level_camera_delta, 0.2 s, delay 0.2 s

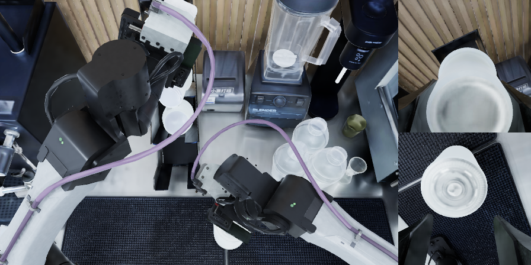R 77 737 168, -35 91 21, 47 -2 88, 65. L -66 420 389, 24 6 97, 91 33 -24, 62. Camera 948, -1 89 45, 100 2 0

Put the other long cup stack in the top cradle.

R506522485490503488499 L497485515509497489459
